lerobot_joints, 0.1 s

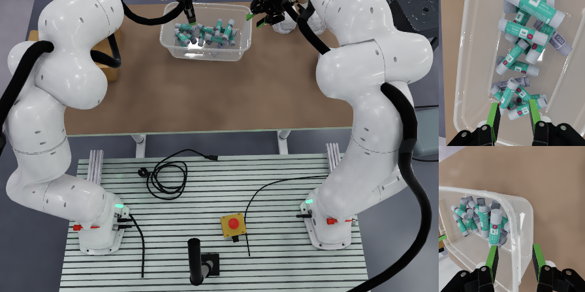R joints 23 24 -17 -99 55 119 -14, 660 -169 109, 5 64 -77, -8 -77 -64, 51. L joints -17 30 -13 -81 7 119 47, 661 67 134, 12 -7 -99, -96 -25 -10, 44. Camera -163 -17 1006, 34 -1 -94, -3 -100 0
{"right_j1.pos": 23.5, "right_j2.pos": 24.3, "right_j3.pos": -17.2, "right_j4.pos": -98.8, "right_j5.pos": 55.4, "right_j6.pos": 119.4, "right_j7.pos": -14.2, "right_grip.pos": 58, "left_j1.pos": -16.8, "left_j2.pos": 30.3, "left_j3.pos": -13.2, "left_j4.pos": -80.6, "left_j5.pos": 7.2, "left_j6.pos": 118.6, "left_j7.pos": 46.8, "left_grip.pos": 50}

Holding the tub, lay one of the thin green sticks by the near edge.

{"right_j1.pos": 23.4, "right_j2.pos": 25.7, "right_j3.pos": -16.5, "right_j4.pos": -98.0, "right_j5.pos": 56.4, "right_j6.pos": 120.1, "right_j7.pos": -14.7, "right_grip.pos": 37, "left_j1.pos": -14.2, "left_j2.pos": 35.7, "left_j3.pos": -15.5, "left_j4.pos": -71.3, "left_j5.pos": 9.7, "left_j6.pos": 110.1, "left_j7.pos": 69.7, "left_grip.pos": 50}
